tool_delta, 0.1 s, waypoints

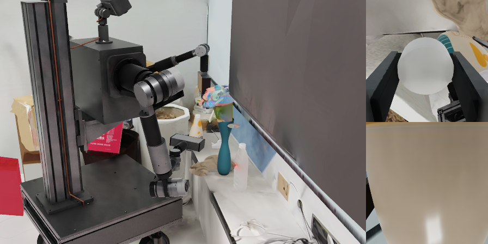R 62 800 1972, 34 12 93, -94 -6 35, 61. L 107 656 2058, 0 100 -1, 10 -1 -99, 31. Camera 952, 0 34 94, 100 0 0

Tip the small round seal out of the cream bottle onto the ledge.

R506486468503501501460 L500500500500500499469
